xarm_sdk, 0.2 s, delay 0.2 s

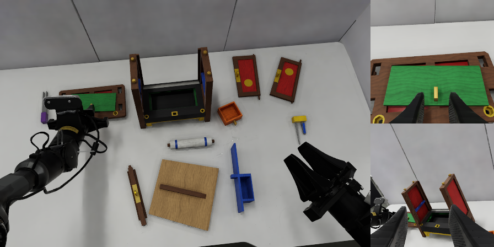R 261 -202 302, 84 55 1, 51 -76 -40, 40. L 494 239 74, 79 -4 -61, -6 -100 0, 23. Camera 156 6 760, 37 -4 -93, -9 -100 1
right.set_servo_cartesian([261.5, -202.0, 302.2, -88.2, -66.3, -58.3])
right.set_gripper_position(340)
left.set_servo_cartesian([494.0, 239.4, 73.7, -179.9, -52.2, -3.3])
left.set_gripper_position(194)

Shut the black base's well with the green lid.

right.set_servo_cartesian([261.5, -201.9, 302.1, -88.2, -66.2, -58.3])
right.set_gripper_position(342)
left.set_servo_cartesian([509.1, 239.2, 56.1, -179.9, -52.7, -3.4])
left.set_gripper_position(191)
